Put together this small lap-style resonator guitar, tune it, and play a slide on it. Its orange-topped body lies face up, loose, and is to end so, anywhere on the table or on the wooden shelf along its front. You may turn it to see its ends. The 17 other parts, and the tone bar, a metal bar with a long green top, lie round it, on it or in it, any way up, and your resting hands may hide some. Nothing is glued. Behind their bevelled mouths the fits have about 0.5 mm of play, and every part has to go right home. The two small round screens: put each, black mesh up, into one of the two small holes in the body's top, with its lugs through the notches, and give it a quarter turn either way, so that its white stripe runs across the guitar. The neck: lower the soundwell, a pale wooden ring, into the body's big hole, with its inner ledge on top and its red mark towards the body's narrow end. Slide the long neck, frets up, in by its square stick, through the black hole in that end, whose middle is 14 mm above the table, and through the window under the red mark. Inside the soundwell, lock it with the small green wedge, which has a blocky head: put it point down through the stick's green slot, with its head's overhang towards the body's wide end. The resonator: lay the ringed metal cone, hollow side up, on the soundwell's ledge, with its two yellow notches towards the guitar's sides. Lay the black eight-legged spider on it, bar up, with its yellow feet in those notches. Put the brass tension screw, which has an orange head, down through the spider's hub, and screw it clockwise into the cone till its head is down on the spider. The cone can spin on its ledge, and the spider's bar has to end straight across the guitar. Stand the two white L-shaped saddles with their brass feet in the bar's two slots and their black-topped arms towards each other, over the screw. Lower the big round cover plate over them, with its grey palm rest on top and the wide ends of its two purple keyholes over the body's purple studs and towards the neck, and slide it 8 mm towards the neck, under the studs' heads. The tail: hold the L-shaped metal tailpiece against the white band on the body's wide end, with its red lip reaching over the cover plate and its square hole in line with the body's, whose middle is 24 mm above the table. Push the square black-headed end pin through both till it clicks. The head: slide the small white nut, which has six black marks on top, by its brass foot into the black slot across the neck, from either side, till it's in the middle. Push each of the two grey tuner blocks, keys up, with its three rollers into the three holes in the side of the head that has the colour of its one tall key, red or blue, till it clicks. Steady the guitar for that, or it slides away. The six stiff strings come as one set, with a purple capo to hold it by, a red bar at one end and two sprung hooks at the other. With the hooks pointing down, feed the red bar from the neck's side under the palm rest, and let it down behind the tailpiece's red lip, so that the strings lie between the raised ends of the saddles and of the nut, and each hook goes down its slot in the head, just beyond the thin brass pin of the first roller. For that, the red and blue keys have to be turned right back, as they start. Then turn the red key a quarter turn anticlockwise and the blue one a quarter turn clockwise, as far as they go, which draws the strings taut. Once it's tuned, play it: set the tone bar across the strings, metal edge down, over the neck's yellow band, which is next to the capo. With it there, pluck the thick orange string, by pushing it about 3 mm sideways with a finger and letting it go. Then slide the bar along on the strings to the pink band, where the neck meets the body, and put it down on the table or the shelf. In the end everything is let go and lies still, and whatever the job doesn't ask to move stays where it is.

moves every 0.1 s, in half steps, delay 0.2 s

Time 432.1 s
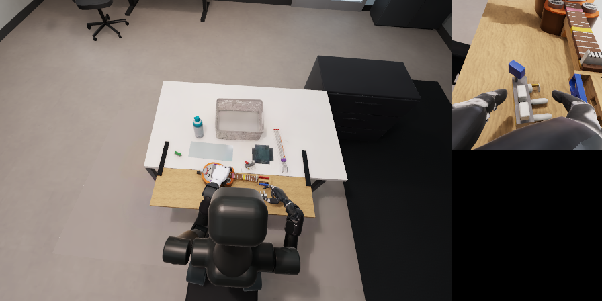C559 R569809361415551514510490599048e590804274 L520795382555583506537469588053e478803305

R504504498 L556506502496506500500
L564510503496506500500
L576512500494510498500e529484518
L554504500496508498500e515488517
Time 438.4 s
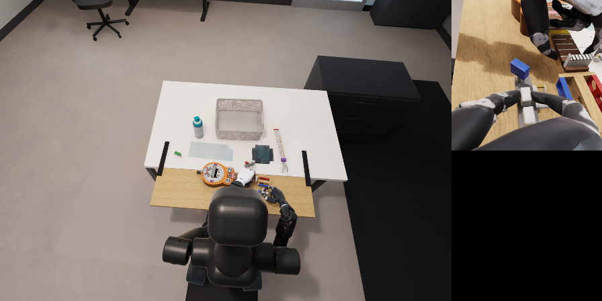C559 R567805362420551530531493595010e575807275 L553807382556583491547477585036e493797309

R502494504
R502494504
R502496502
R502496502
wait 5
R502498504
R502496506502500502495
R503496508
R502498506
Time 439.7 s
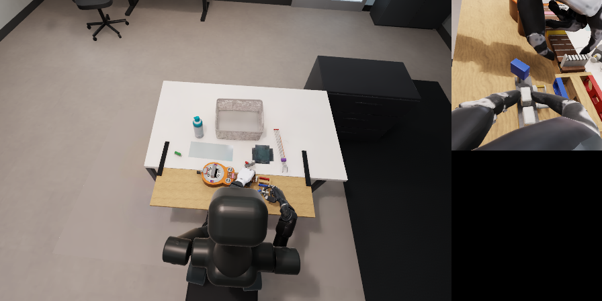C559 R567804363420551531532491595010e575807276 L553807382556583491547477585036e493797309

hold
hold
hold
hold
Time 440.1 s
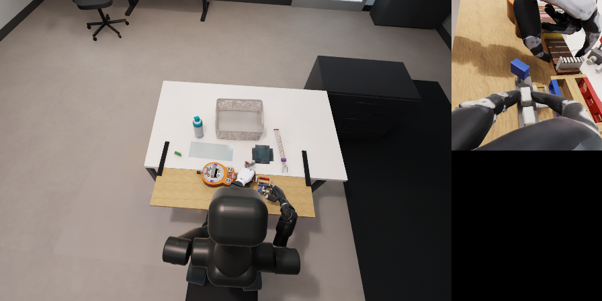C559 R567804364419550532532491594010e575807277 L553807382556583491547477585036e493797309

R500502502498498502495
R502502504498496504495
R503502508
R503502510498500498495
R501500510
R501500510
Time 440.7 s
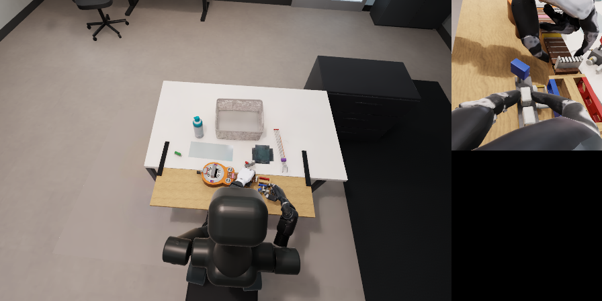C559 R568804365418549530531493595010e576806278 L553807382556583491547477585036e493797309

R501500512
R501500514e491498517
R501500516e489498517
R501500516
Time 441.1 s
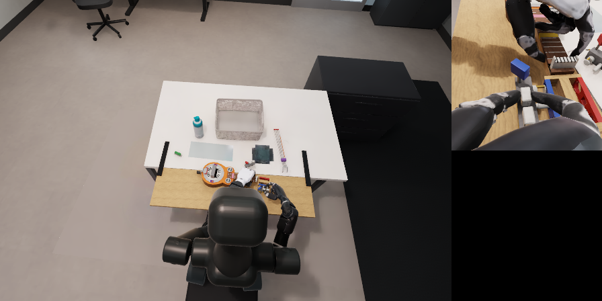C559 R568804367419550529530493595010e576806280 L553807382556583491547477585036e493797309

R503500514
R503500514
R503500508
R500500504
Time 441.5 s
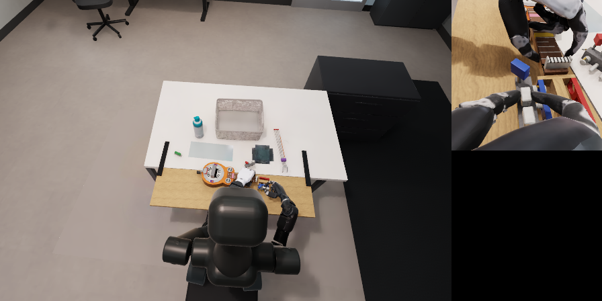C559 R569804369418550529530493595010e576806282 L553807382556583491547477585036e493797309

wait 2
R500500504
R502498506
R503498508
R503498508 L498500500
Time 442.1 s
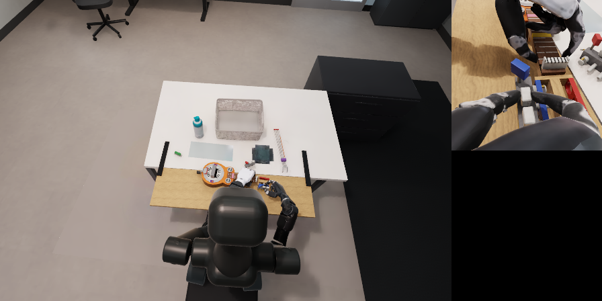C559 R569804370418550530530493595010e576805283 L553807382556583491547477585036e493797309

R505496508 L498500496
R505496510 L497500492500498500490
R503498510 L499500490
R503496512 L499502486
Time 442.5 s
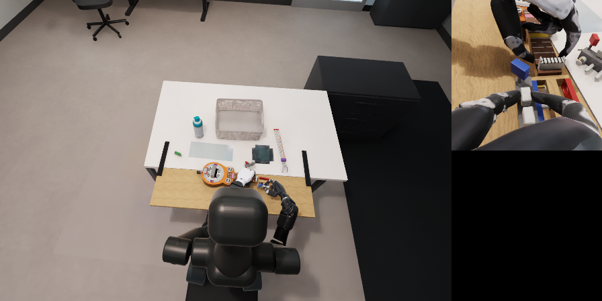C559 R569804371418550529530493595010e576805284 L553807382556583492547477585036e493797308

R505496510 L499504488
R509496509 L499504490
R508496505 L502504496
R508498501 L504504502
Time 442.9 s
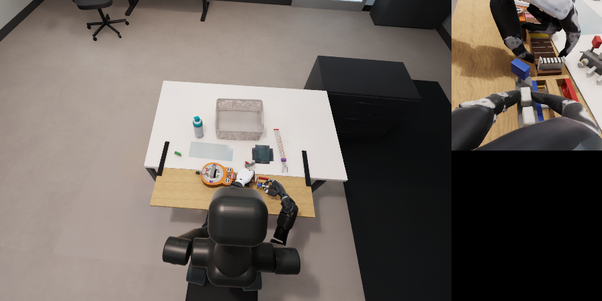C559 R568804372418550528528493596010e576805285 L552807382555583493546476586036e493798308

R508498497 L504502506
R508500497 L502500506
R506500498 L500504502
R504498498
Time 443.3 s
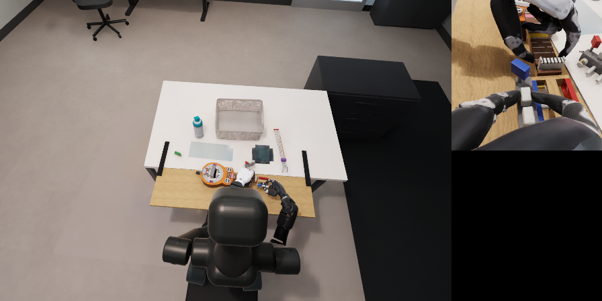C559 R568804372418550528529493596010e576805285 L552807382556583492546477586036e493798308

R504498498
R504498500
hold
hold
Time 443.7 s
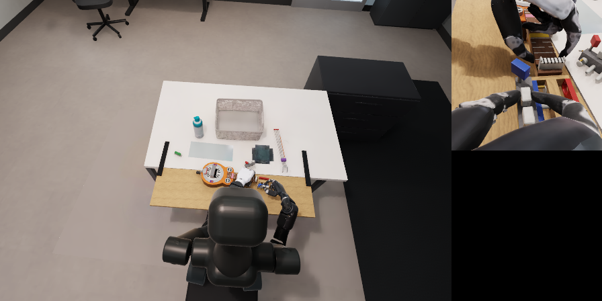C559 R569804371418550529530493595010e576805284 L553807382556583492547477585036e493797308

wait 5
R500500500500500502524
R500500500500500502524
R500502500500500500514
R492504499498496500505
R494504498
R496502498
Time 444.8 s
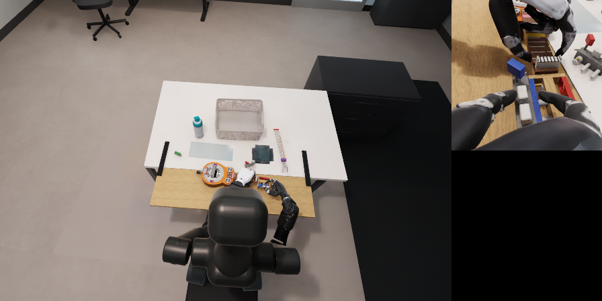C559 R570803372419549531531492595023e576805284 L553807382556583492547477585036e493797309

R496502498
R496502498
hold
hold
hold
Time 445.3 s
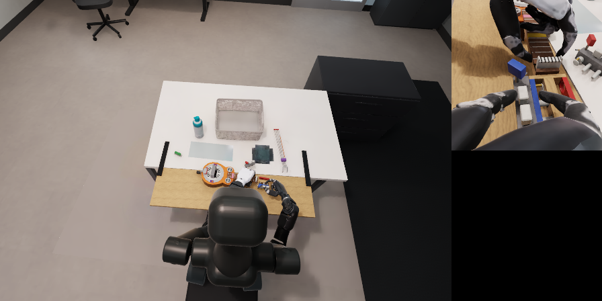C559 R570803371418549530530492595023e578805285 L553807382556583492547477585036e493797309

hold
R518480499
R534460497502498500500
R550452522505488492500
R555456542509476485500
R541470537507484489500
R526480544505484488500e569462537
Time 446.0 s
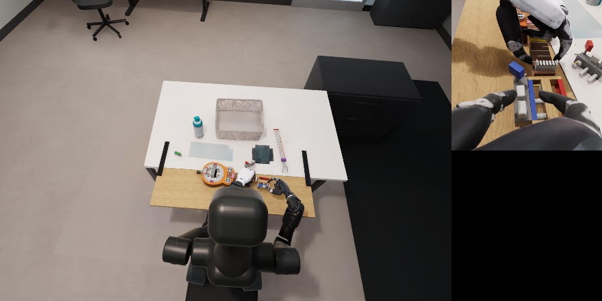C559 R575797374417551521519490598023e586801289 L553807382556583492547477585036e493797309

R506486556507474485500e572450546
R503494566506472477500
R498494572508472475500
R482496576508474475500
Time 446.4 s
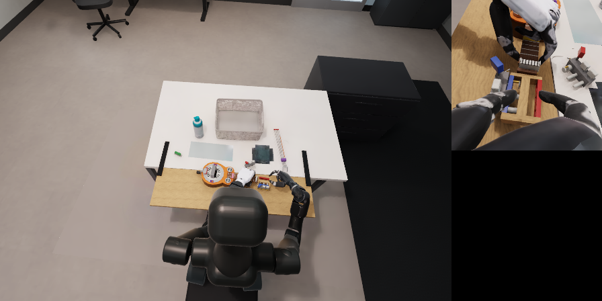C559 R577796383419558510503486599023e597793299 L553807382556583492547477585036e493797309

R474496578508476475500
R480490554507484483500e520450551
R476492552505488486500e514450547
R479504558506488477500
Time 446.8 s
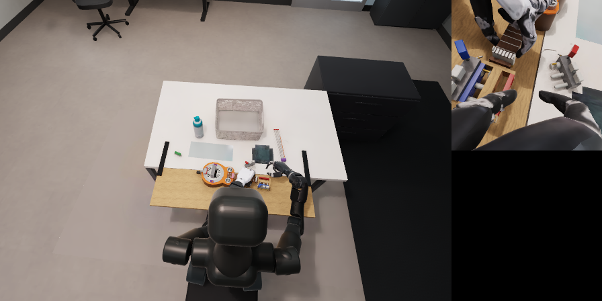C559 R572796396427568500483482597023e599784312 L553807382556583492547477585036e493797309

R476506554504488480500
R460500553507490483500
R448508554507490481500
R442512547505490484500e472458548
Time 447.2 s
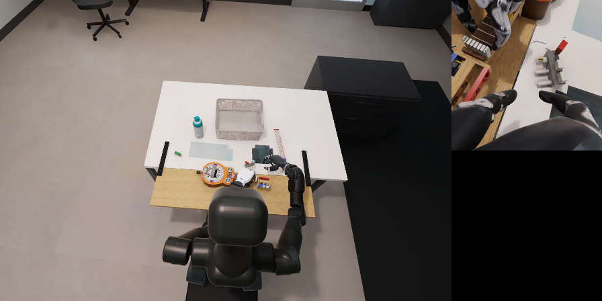C559 R569799406438578498476483595023e599775321 L553807382556583492547477585036e493797309

R443510539505494490500e477464538
R458510531503498490500
R466512525501498492500
R465510519502498494500
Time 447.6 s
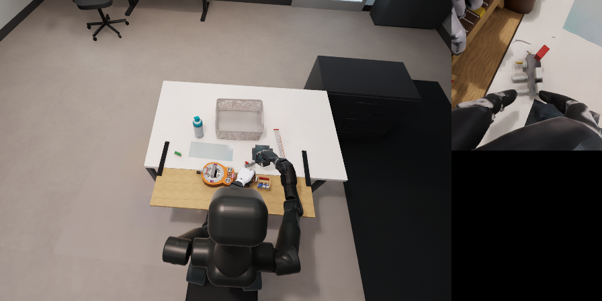C559 R560802413445584497470483594023e594770329 L553807382556583492547477585036e493797309

R475502512
R482506505
R486510503e500492504
R486514501e502492504
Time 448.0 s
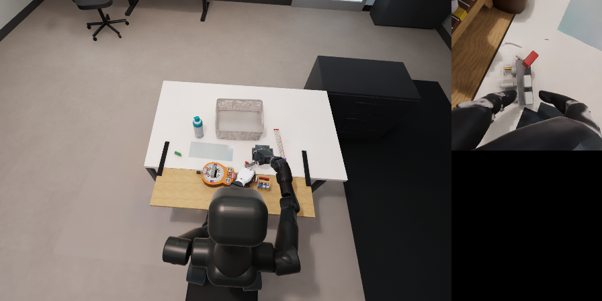C559 R556804416447585498469483594023e590768331 L553807382556583492547477585036e493797309

R494514502502498494500
R496510504
R492510503
R492510503
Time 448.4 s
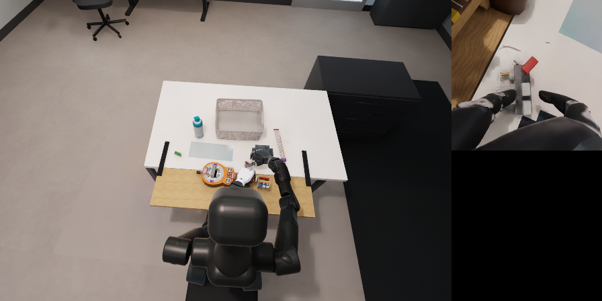C559 R553807415448585497468484593023e590767332 L553807382556583492547477585036e493797309

R492506503
R492502501
R494498500
R494498500
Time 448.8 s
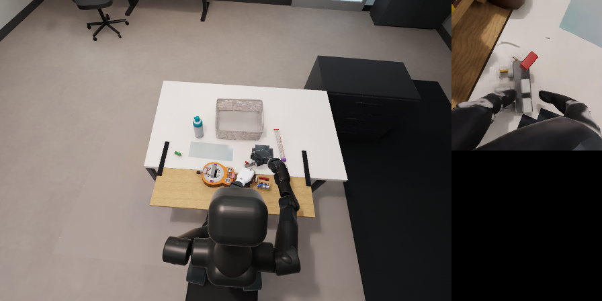C559 R554809416448586497469484594024e589768332 L553807382556583492547477585036e493797309

R496500500
R496500500
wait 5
R496506498
R492510499
R490512497
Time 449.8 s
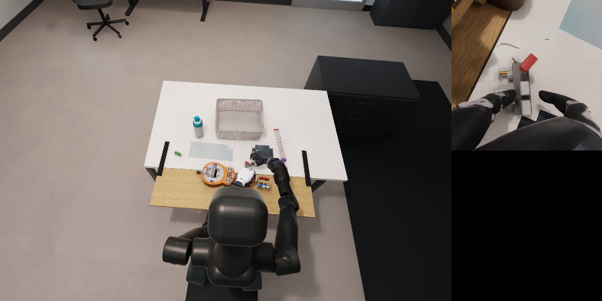C559 R553809416449586498468484593024e589768332 L553807382556583492547477585036e493797309

R492514497
R494516496
R498516496
R498514496e506496500
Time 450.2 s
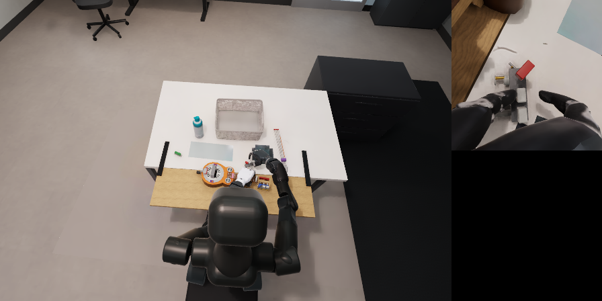C559 R551810416449586498468482593024e588768332 L553807382556583492547477585036e493797309

R498514496e508494501
R506510498
R510502501
R508496503
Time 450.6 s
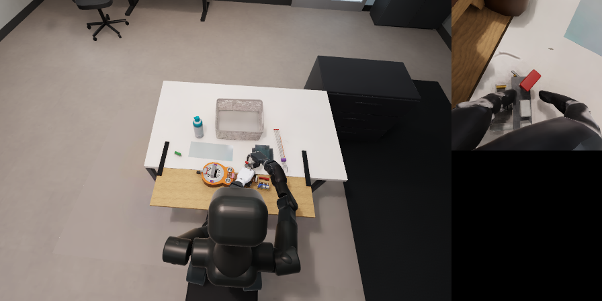C559 R548813414449586497466484593024e588768332 L553807382556583492547477585036e493797309

R506498502
R506498502
R504498502
hold
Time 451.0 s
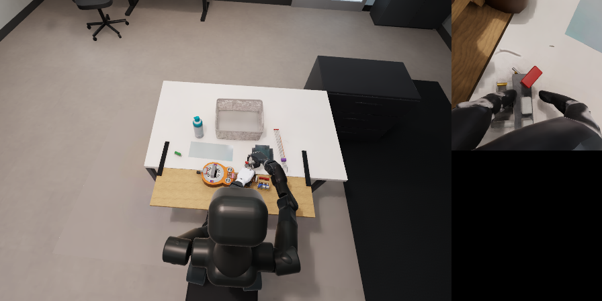C559 R549813415449586497467484593024e588768332 L553807382556583492547477585036e493797309

hold
hold
hold
R502500500
hold
R502500500
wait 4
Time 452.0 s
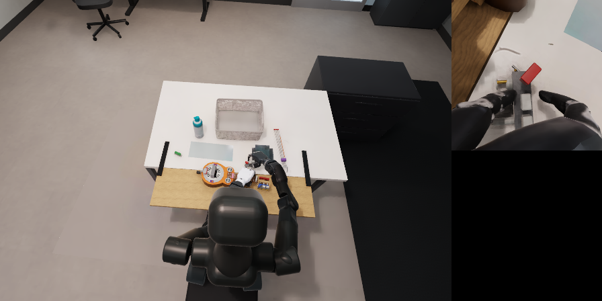C559 R550813415449586497468483593024e588768332 L553807382556583492547477585036e493797309

hold
R504500500
R506500498
R506502498
R506502498
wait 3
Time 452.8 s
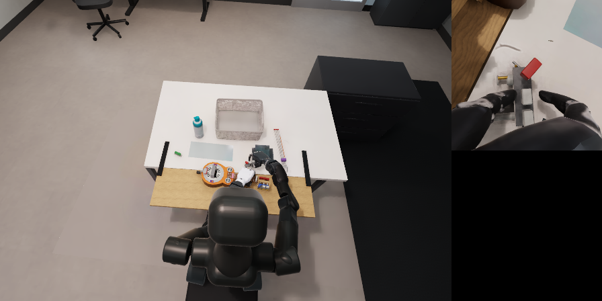C559 R551812415449586498468483593024e589768332 L553807382556583492547477585036e493797309

hold
R500502498500500502474
R500502498500500502474
R500502498500500500495
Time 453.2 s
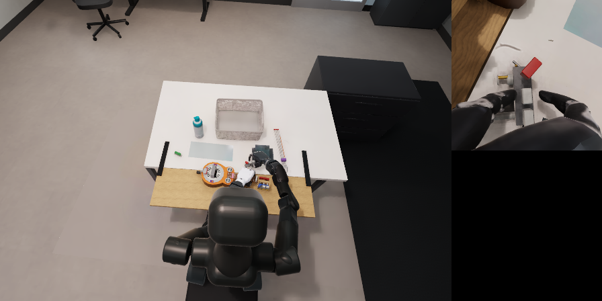C559 R551812415449586498468483593010e589768332 L553807382556583492547477585036e493797309

R500502498500500500495
R500502500500500500495
hold
hold
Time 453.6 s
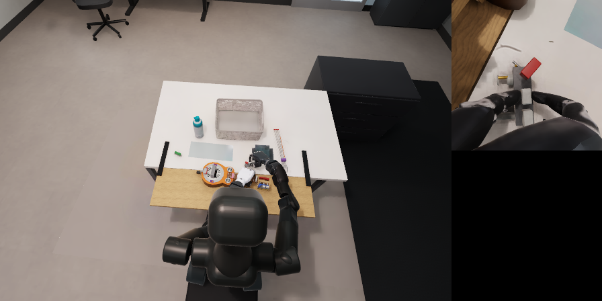C559 R551812415449586498468483593010e591768331 L553807382556583492547477585036e493797309

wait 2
R512478497
R524456494500502498495
R543448485502512498495
R556452473504520496495
R552464470504518498495
R551484466500524498495
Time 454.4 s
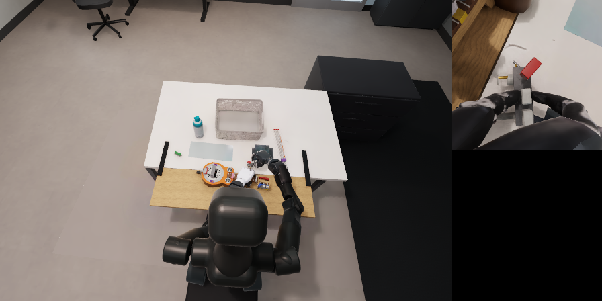C559 R557804412450587501473484595010e597769327 L553807382556583492547477585036e493797309

R551490466500534500495
R532496477500522500495
R526504480498522502495
R530504480498530502495
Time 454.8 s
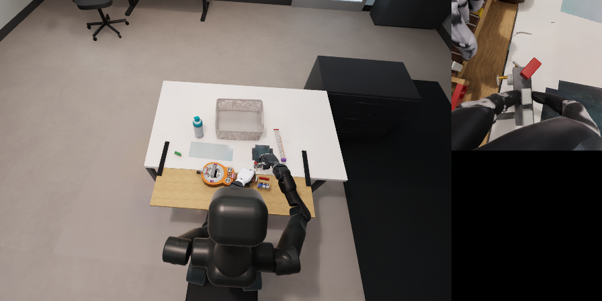C559 R565802406451587509490484598010e604774320 L553807382556583492547477585036e493797309

R519500484500520502495
R515506485498518502495e476538480
R519506486496524504495e454552480
R503508486497522510495
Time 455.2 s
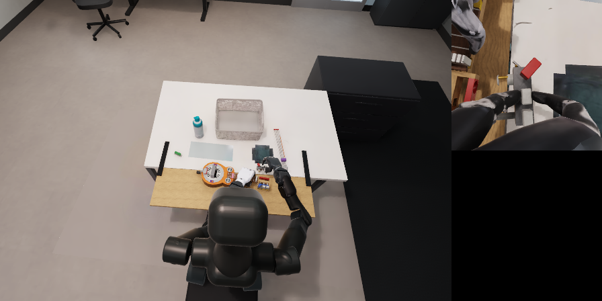C559 R572802403455588516507485599010e603778316 L553807382556583492547477585036e493797309

R489510489499510508495
R491506489498508506495
R501502488498510504495e465528489
R497500486500508506495
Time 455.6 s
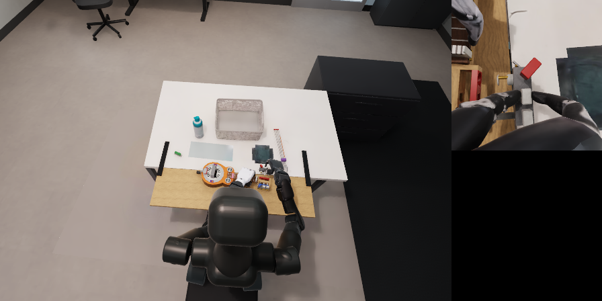C559 R574804401455587520518487598010e597785313 L553807382556583492547477585036e493797309

R493504485498508504495
R497504486498508502495
R496500494
R496498498
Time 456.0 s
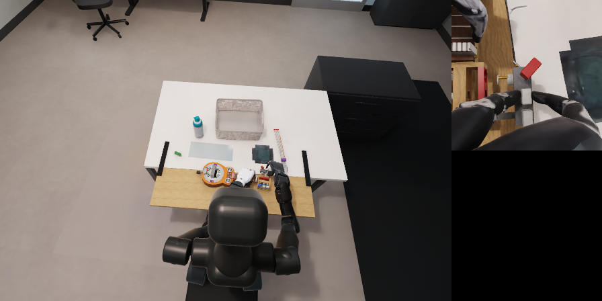C559 R574804398455586522524488596010e593788311 L553807382556583492547477585036e493797309

Re488506499
Re490504499
R494498500
R496498500
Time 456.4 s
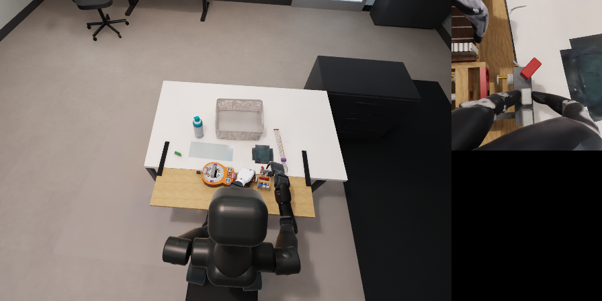C559 R574804398454586522525489596010e592789311 L553807382556583492547477585036e493797309

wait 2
R498500500502498500495
R498500500502496502495
hold
R500500500502496500495e470512498
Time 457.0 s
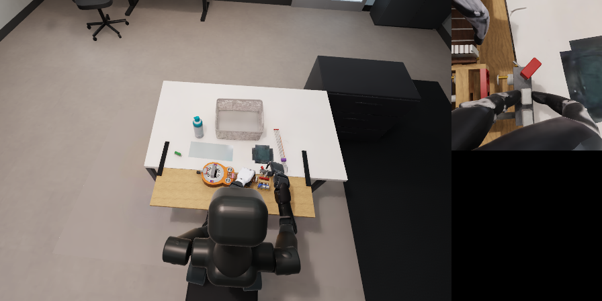C559 R573804398453586522524488596010e590790310 L553807382556583492547477585036e493797309

Re470512498
R490502499
R492502499
hold
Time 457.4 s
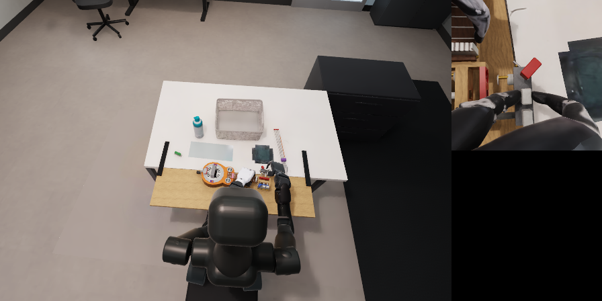C559 R574804398453585523523487597010e588791310 L553807382556583492547477585036e493797309

hold
R498502498498498502495
R496504496
R496504496
R496504496498498500495e468510501
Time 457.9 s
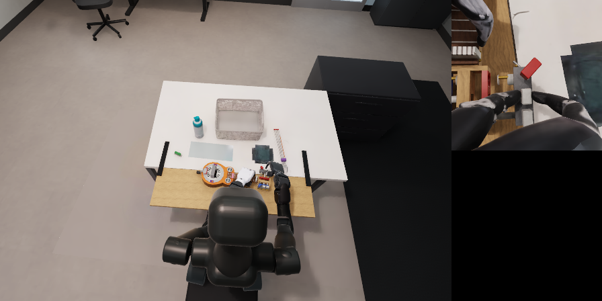C559 R573804398452585522522487597010e587791310 L553807382556583492547477585036e493797309

R496504498e468508503
R490500501
R494500500
hold
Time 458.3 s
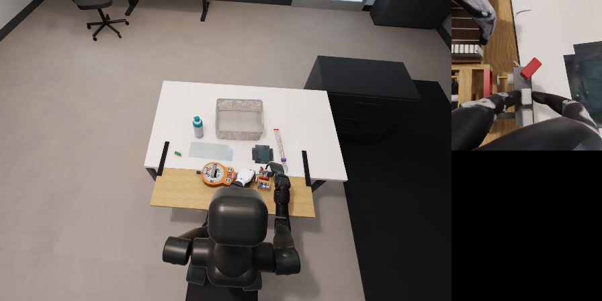C559 R572804397452585520521488597010e584792310 L553807382556583492547477585036e493797309

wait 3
R500500496
R502498494
R500498494
R500498494e476508496
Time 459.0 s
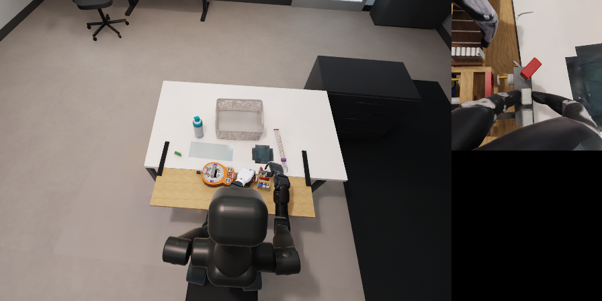C559 R572804397452585520521489597010e583793310 L553807382556583492547477585036e493797309

R499500492e470510496
R493500491
R495500488
R495500486
